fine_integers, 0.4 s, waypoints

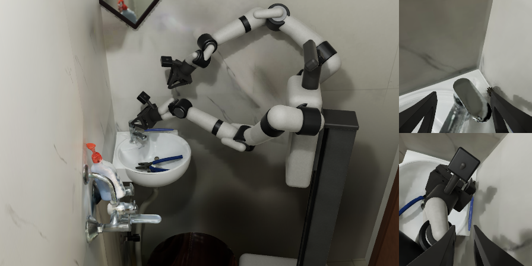R 520 -107 283, 64 0 -77, 32 -91 27, 19. L 670 -96 109, 88 -20 -44, -21 -98 3, 56. Camera 159 1513 1181, 12 -82 -56, -99 -15 0
51999,-10663,28268,27560,6068,10043,1875,66972,-9643,10864,25444,-2427,15895,5591

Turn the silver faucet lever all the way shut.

51999,-10679,28181,27552,6065,10023,1990,66419,-7299,10464,25875,-2496,15962,5550
